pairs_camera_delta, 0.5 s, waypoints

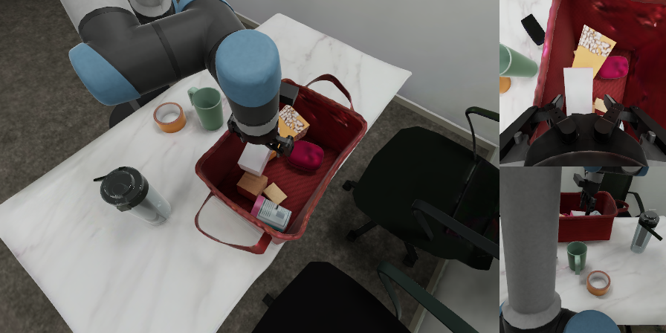R 29 -50 538, 11 24 97, 89 40 -20, 85. Camera 603, -1 -45 -89

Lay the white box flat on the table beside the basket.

position x=+1 y=+8 z=+20 rotation rx=+0.1 ry=-0.6 rz=-0.5 grip=+1
